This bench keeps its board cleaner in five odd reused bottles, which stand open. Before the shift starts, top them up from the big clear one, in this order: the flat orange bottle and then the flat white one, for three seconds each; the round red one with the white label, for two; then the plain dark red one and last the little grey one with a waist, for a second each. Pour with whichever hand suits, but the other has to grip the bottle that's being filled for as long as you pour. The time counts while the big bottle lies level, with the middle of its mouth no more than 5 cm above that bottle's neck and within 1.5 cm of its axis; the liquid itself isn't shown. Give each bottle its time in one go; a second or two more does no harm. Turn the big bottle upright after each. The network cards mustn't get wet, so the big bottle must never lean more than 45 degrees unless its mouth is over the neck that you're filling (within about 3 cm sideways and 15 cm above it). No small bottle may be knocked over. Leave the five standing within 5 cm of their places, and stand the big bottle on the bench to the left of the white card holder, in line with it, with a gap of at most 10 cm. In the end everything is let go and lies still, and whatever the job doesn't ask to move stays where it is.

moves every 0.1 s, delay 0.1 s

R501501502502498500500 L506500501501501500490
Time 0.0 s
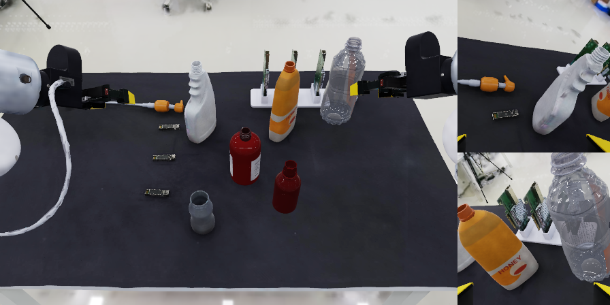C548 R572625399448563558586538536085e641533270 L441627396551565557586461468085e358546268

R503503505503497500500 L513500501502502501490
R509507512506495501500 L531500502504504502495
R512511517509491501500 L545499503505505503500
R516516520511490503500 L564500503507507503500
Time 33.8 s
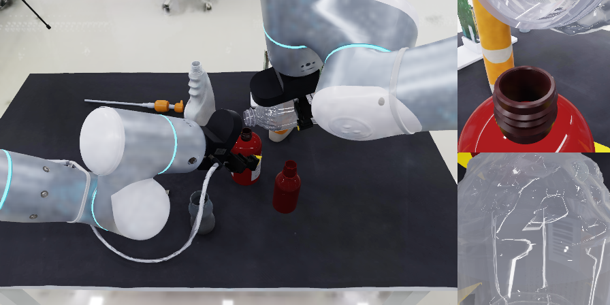C548 R536632391515594530477474594072e613532286 L510655384561562549563500422065e394564304

hold
hold
hold
hold
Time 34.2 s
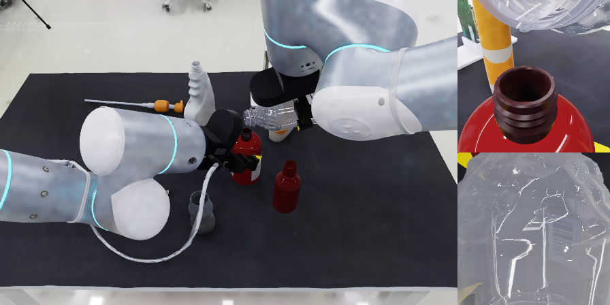C548 R536632391515594530477474594072e613532286 L510655384561562549563500422065e394564304

hold
hold
R500502500499500503490
R499503500498500506490
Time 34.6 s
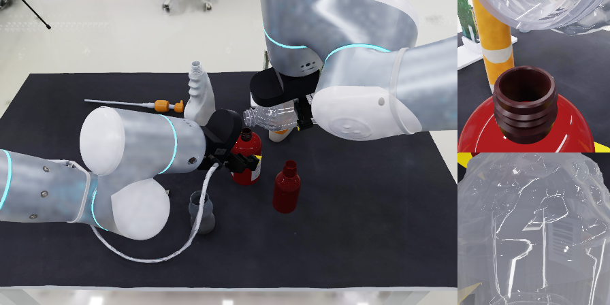C548 R536632391515594530477474594072e613533286 L510655384561562549563500422065e394564304

R498505500497500512490
R497506500496500517490
R497507498493500523490
R496507498492501528490
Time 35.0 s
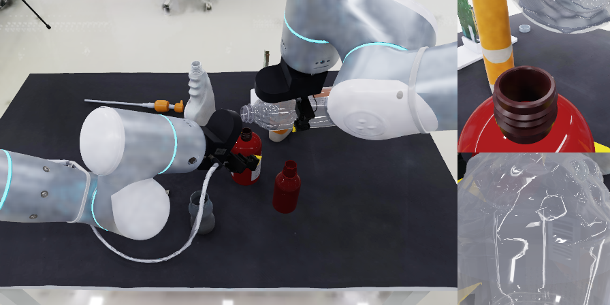C548 R532634390491597524481475595072e622536286 L510655384561562549563500422065e394564304

R494503499492502529490
R493501497492501529490
R488495497492501530490
R486490498492502531490
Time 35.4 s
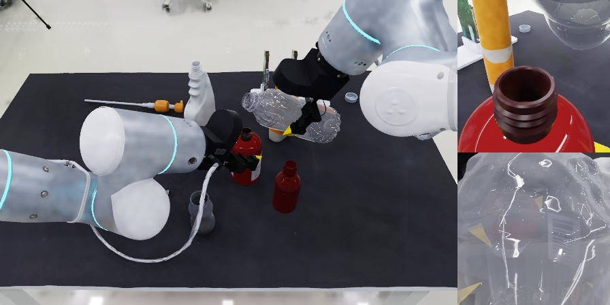C548 R527634388452587513491480598072e635545287 L510655384561562549563500422065e394564304

R492487500494503528490 L500500500500500500520
R498489499495505524490 L500500500500500500520
R504491498496506520490 L500500500500500500517
R508493497497506518490
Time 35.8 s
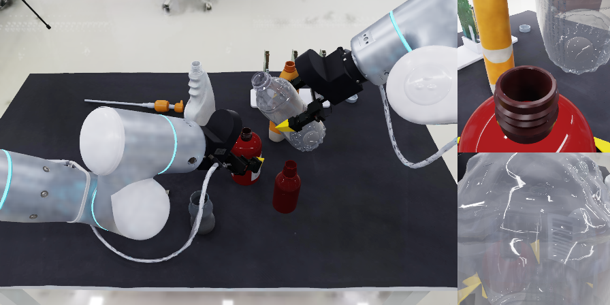C548 R525630388427568511501485599072e644553288 L510655384561562549563500422083e394564304

R510494496498506515490 L499499499
R510495497498506513490 L498497498
R509494496499505512490 L495495495
R510494497499505512490 L494494493
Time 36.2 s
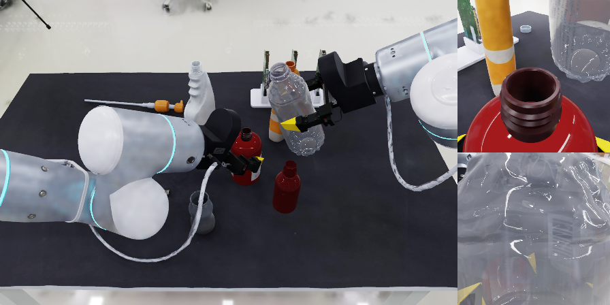C548 R528627387416552516512488599072e653560285 L510654384561562549563500422084e393563304

R511495497499506512490 L490490490
R511495498499506511490 L487486488
R510497495498506511490 L481481484
R510496496498506511490 L478477481
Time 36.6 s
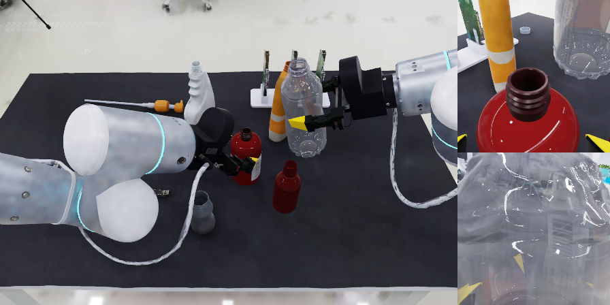C548 R533625386411539523522492597072e660566282 L506650380561562549562500422084e389559300

R510497494498506511490 L476475480
R510497494498507511490 L476474480
R508498494498506509490 L486477475501498499493
R506498494499504508490 L496480470501498499493
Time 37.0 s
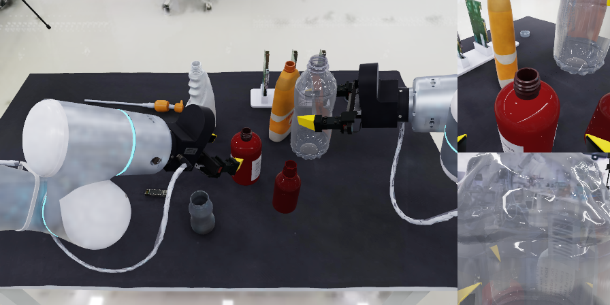C548 R537623385409526531532497595072e666572279 L497642373561562550563500423083e382551292

R504498495500503506490 L514488458501499501500
R502499497499502504490 L524491454501498501500
R499500498 L536505456500500502500
R499499499 L542514462500501503500
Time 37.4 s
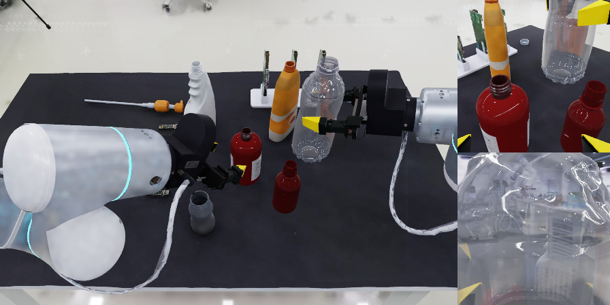C548 R539623384409521535535500594072e669576277 L501636361559559554568499427078e392540287

L544524472499501503500
L546528479499501503500
L535524487
L525518492
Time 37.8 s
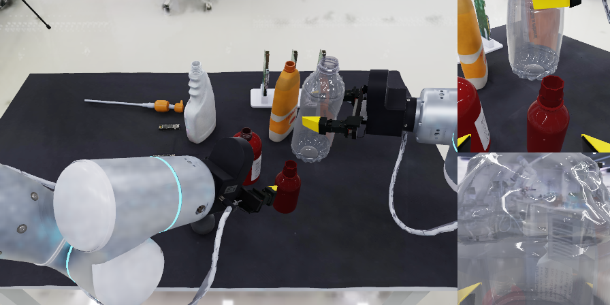C548 R539622384408520535535500594072e669577277 L517644353557561555569500428078e416536290

L512509498
L505503499
L502500499
hold
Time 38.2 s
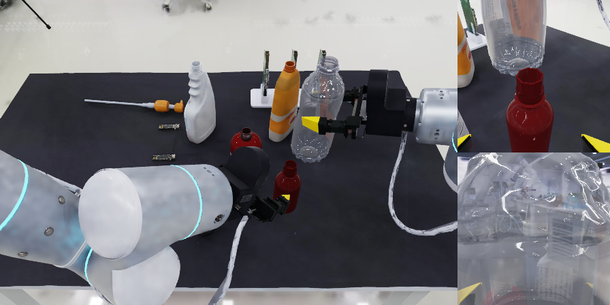C548 R539622384408520535535500594072e669577277 L519646352557562554569500427078e422538292

hold
L504503502
L506506504
L514515510
L520522516
L524526519
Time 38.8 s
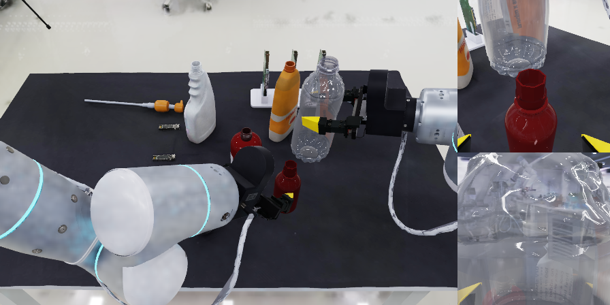C548 R539622384408520535535500594072e669577277 L523649356557561555569500428078e425540294

L525528520
L519522514
L513515508
R498502498502500498490 L507508504
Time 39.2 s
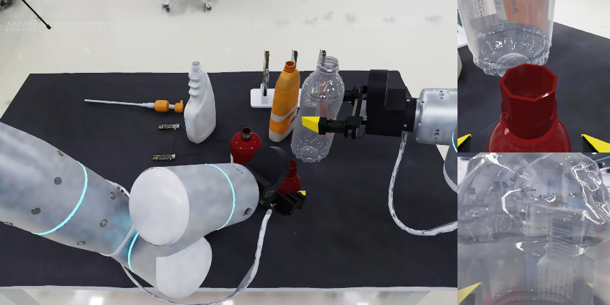C548 R539622384408520535535500594072e669577277 L530657362557561555569500428078e432549300

R497503497505500497490 L504505503
R495507492511500492490 L502503501500499500460
R494511490515500488490 L501502500500499500460
R492516486519499484490 L501501498500500500460
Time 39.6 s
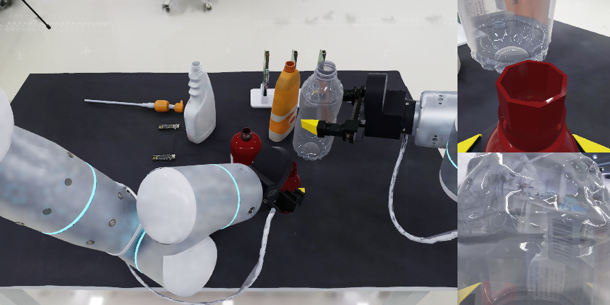C548 R538624383411523539537486592072e667575278 L531659364557561555570500428058e433551301

R494517488523499482490 L501501498500500500460
R497519493524498480490 L500501499500500500460
R500521498524498480490 L500501499500500500460
R505519506524499480490
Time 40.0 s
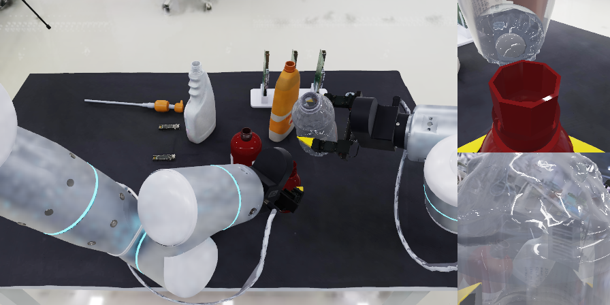C548 R538629381418529548528447580072e661569282 L532658364557561555570500428051e434551301

R506519509523500480490
R505514509523500481490
R503510507523499481490
R502505506524499480490
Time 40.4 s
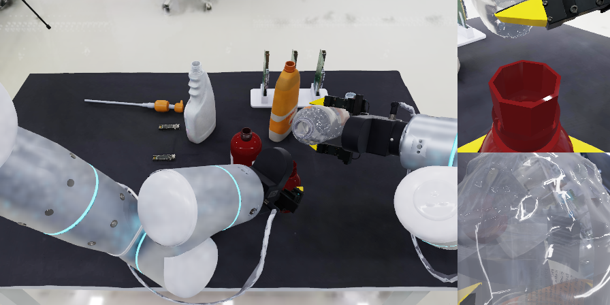C548 R542633386428530562507413550072e650562289 L532658364557561555570500428051e434551301

R500501505524499480490
R496498502520498483490
R496497500517499486490
R497497500512500491490
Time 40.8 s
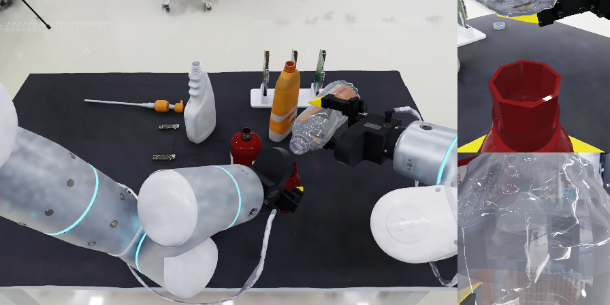C548 R544631388435526572483403520072e640558294 L532658364557561555570500428051e434551301

R496501499506499494490
R498501499503499497490
hold
hold
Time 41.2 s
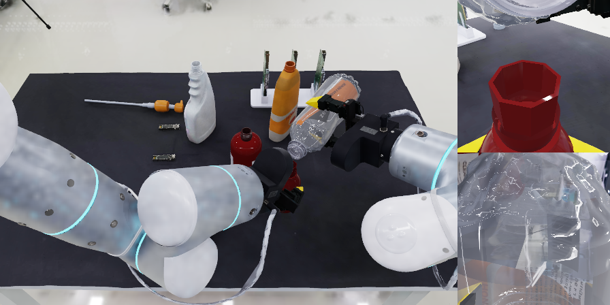C548 R543631388436525572479403514072e636557296 L532658364557561555570500428051e434551301

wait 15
R500501500497500502490
R500502500495500503490
R500503500490500507490
R501504500485501512490
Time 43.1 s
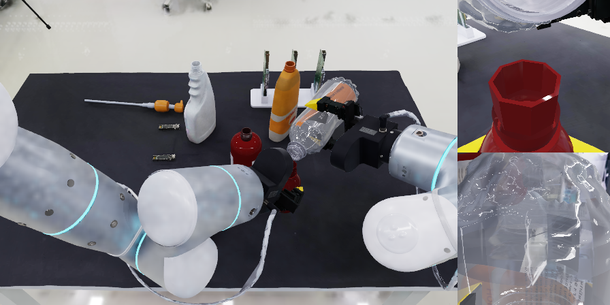C548 R542633387434527570482404520072e637557295 L532659364557561555570500428051e434551301

R502502499480501515490
R501502497476501517490
R501495496477502518490
R500492495477502519490
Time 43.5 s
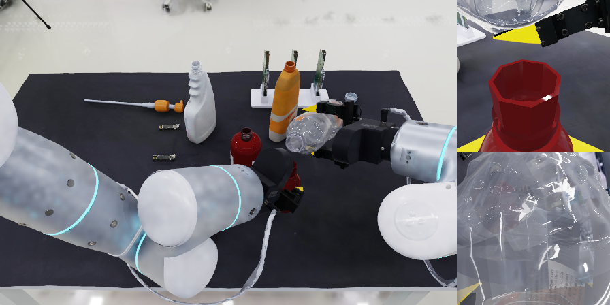C548 R539636385427534559506416555072e647560290 L532659364557561555570500428051e434551301

R499489493478501518490
R500486493479501517490
R497474497482501514490 L500500500500500500528
R494463501485501512490 L500500500500500500528
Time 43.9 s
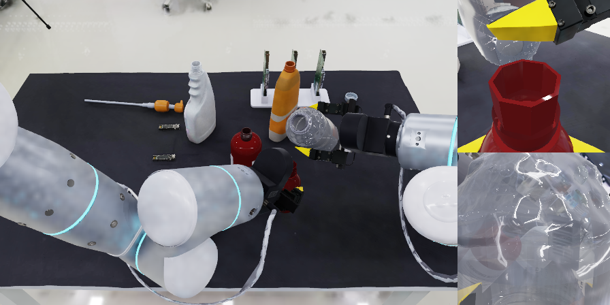C548 R536633380419534548523443579072e656564285 L532659363557561555570500428055e434551301

R488450504488500510490 L500499500500500500522
R485446505490499509490 L501497502
R482447504492499508490 L500496501
R480451502492499508490 L498495499
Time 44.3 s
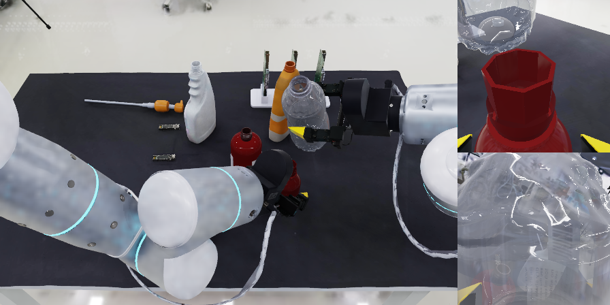C548 R531619381415532542528460587072e659562281 L532659363556562555570500428077e434551300

R475458497492497507490 L494490495
R473461495492497507490 L490487491
R469466493492497507490 L482477483
R464471491493496506490 L475470477
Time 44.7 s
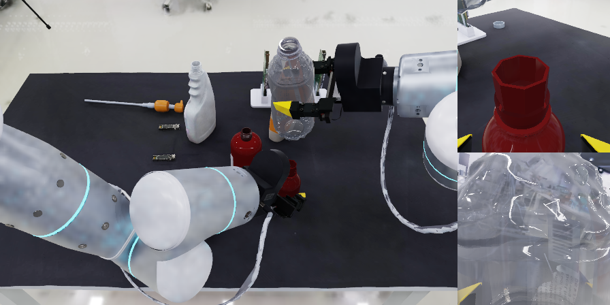C548 R522605379411529535529476593072e656559281 L529656360557562555570500428077e432547298

R460478488493496506490 L467464473
R458483487493496506490 L463462471
R455490488493495505490 L454463470503496499500
R454496490494495505490 L447464469504494498500
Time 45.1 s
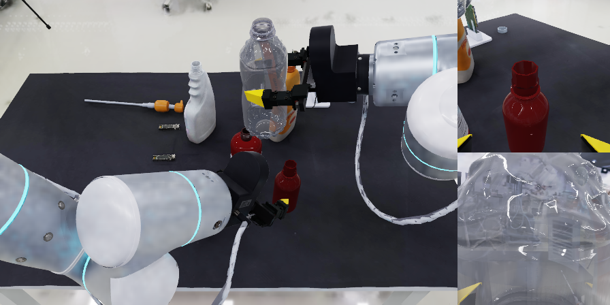C548 R508598376407525528526488596072e651558286 L516644349556561556570500429077e422536290

R454504493494495504490 L446480470502493499500
R454511495494496504490 L448488476502492499500
R460513498495497503490 L448506482500491501500
R465515498495497502490 L446518487497490502500
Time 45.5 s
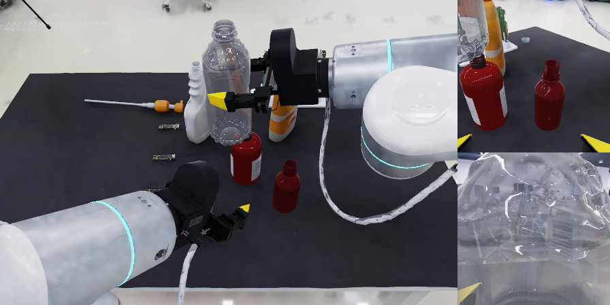C548 R492599374405522522522496598072e642562295 L497636339552557564577502436077e414528281

R477511499497497502490 L452526493496490502500
R485508500 L458527498496490501500
R493503501 L473524500496493501500
R497500500 L484519501497496501500e506505507
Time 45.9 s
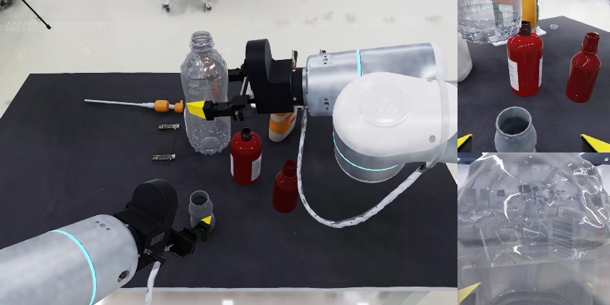C548 R484604374404521518519500598072e637566301 L479645338542560568585500447077e412530284

R499498500 L493509501e507501502
R499498500 L496503503
R499498500
R500498500
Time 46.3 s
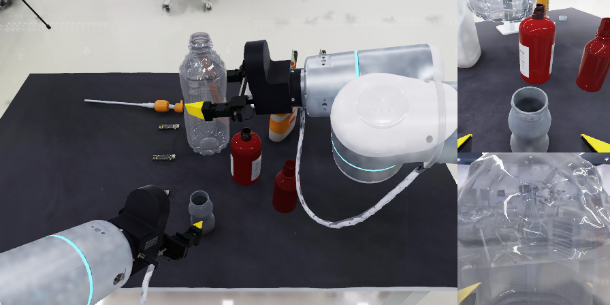C548 R484604374404521518519500598072e636567301 L477647338541562568586500449077e413532285

hold
hold
hold
hold
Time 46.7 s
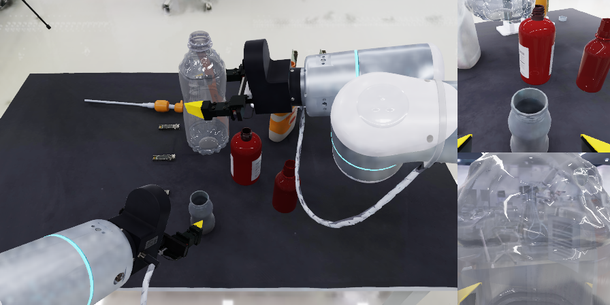C548 R484603374404520518519500598072e637567301 L477647338541561568586500448077e413532286

L502503503
L504506506
L510514514
L514521520
L517525524
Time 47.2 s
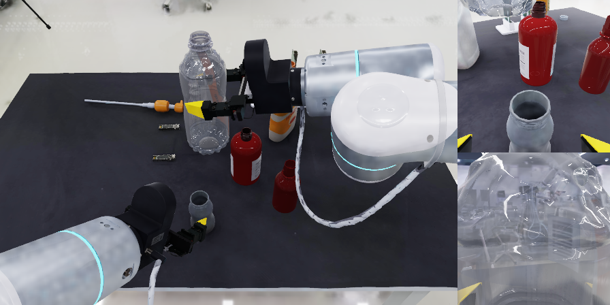C548 R484603374404520518519500598072e637567301 L480651343541561568586500449077e417535289

L517526525
L513520519
L509514512
L504508506
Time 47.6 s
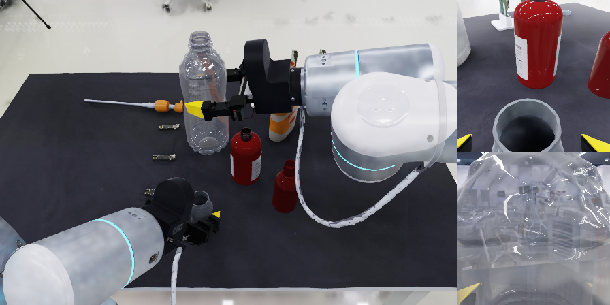C548 R484603374404520518519500598072e637567301 L485659350541561568586500448077e421542295

L502505504
L501502502499500500460
L500501501499500500460
L500499501500499500460
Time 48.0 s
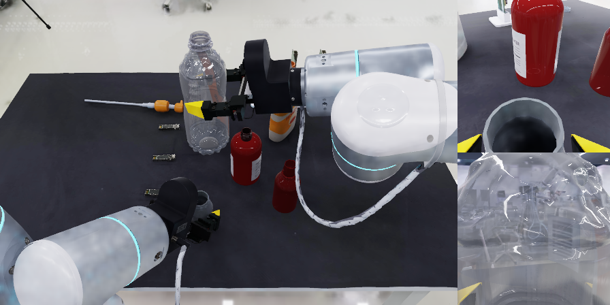C548 R484603374404520518519500598072e637567301 L486660351541562567585500448055e422543296

L500499501500499500460
L501500499500500500460
L500500499500500500460
hold
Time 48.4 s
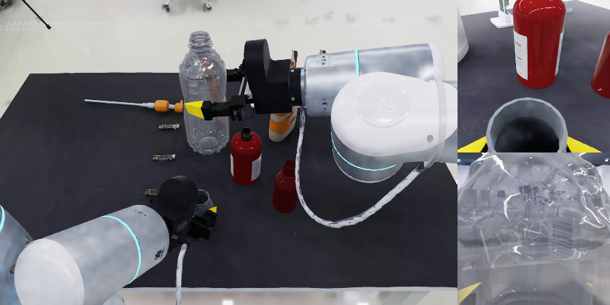C548 R484603374404520518519500598072e637567301 L486660351540562568586500449047e422542295

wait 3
L500496500
L500491500
L500479500
L499469501
R499501498503500499490 L500455502
R499503496506500499490 L500446503
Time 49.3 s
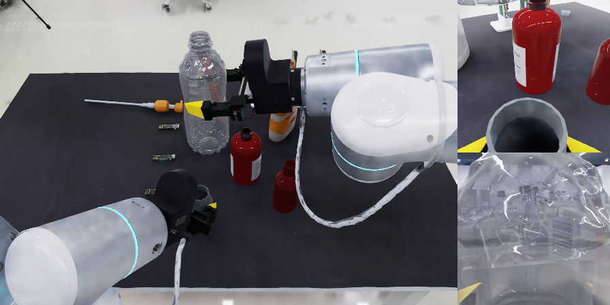C548 R484603374404520519519499598072e636567301 L486653350540563566586500448047e419536290

R498508490512500497490 L500446503
R497513486518500496490 L500451502503500498490
R494520484523499494490 L500466502
R494524484526499493490 L499476502
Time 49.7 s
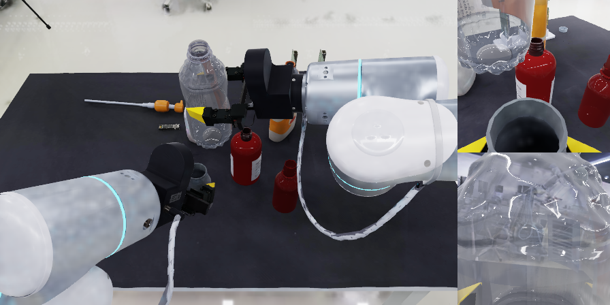C548 R484604372405518526520470593072e634567302 L486635351541562567586500448047e412524276

R495526491528499492490 L499488501
R496527497528499492490 L499494501
R498526505528499493490
R499525509527499493490
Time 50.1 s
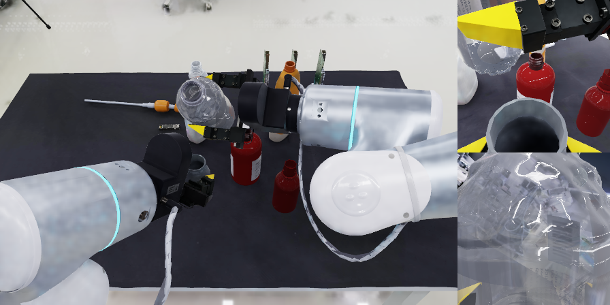C548 R484609372407514533516434574072e630569305 L486633351541561568586500448047e410521272

R501522511527500493490
R502517512527501494490
R501511509527500494490
R500508507528500493490
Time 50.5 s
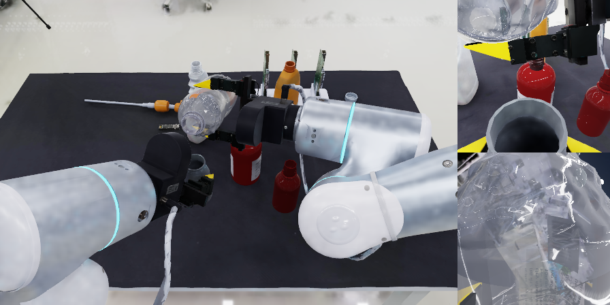C548 R484612377408506538507406533072e626575309 L486633351541561568586500448047e410521272

R501505505524501494490
R499503502520500495490
R497501500514499497490
R499502501507500498490
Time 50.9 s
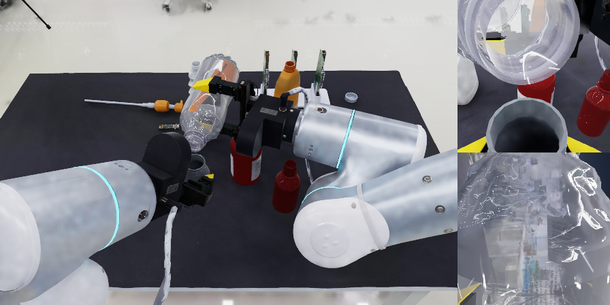C548 R484611378408500539501400502072e622577311 L486633351541561568586500448047e410521272

R500503501503501499490
R499502499
R498502498
R498502498
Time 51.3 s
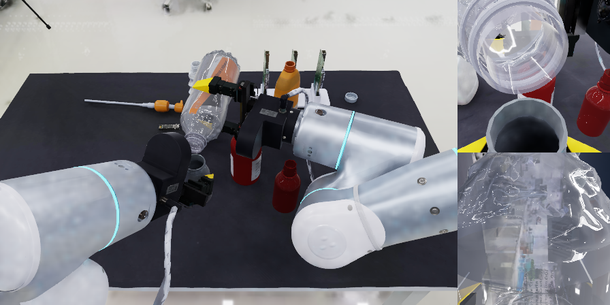C548 R485611379408500540500400499072e621577311 L486633351541561568586500448047e410521272

R499502498
R499502498
R499502499
hold
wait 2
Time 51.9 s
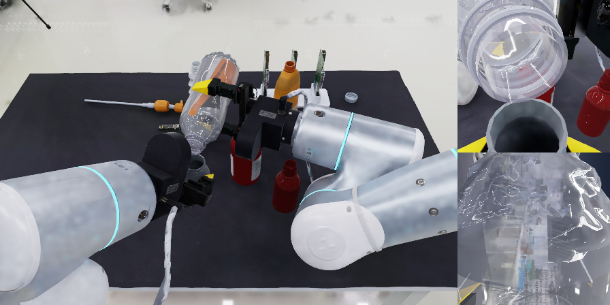C548 R484612378408500540500400499072e621577311 L486633351541561568586500448047e410521272

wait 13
R500501500497500501490
R500502500494500501490
R500505499487499502490
R500504498482499504490
R502502497477501505490
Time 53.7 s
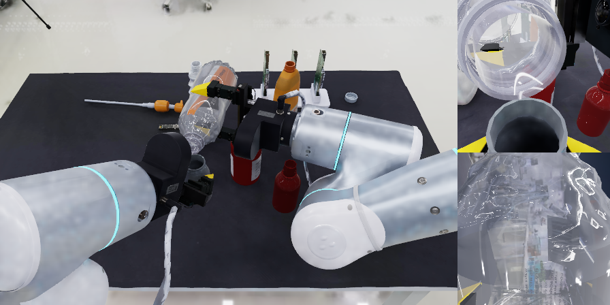C548 R484614378408503539502401514072e622576311 L486633351541561568586500448047e410521272

R501502494472501505490
R498494489472499506490
R498488487472499507490
R499486488474500506490
